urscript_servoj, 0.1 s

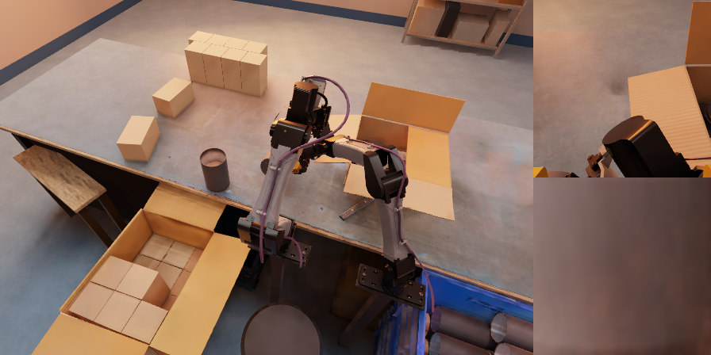R joints 45 127 96 -15 -44 68, 305 285 118, -15 85 -51, -15 -53 -84, 93. L joints 0 50 84 -54 -1 0, 248 191 420, 94 1 -34, 1 -100 0, 56. Camera -488 50 975, 60 23 -77, 36 -93 0
servoj([0.7894, 2.2113, 1.6816, -0.2683, -0.7726, 1.1929]) # right
rq_move(0) # right
servoj([-0.0081, 0.8806, 1.4664, -0.9358, -0.0134, -0.0064]) # left
rq_move(101) # left

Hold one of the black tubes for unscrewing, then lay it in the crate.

servoj([0.7733, 2.1444, 1.7224, -0.2841, -0.8637, 1.2773]) # right
rq_move(92) # right
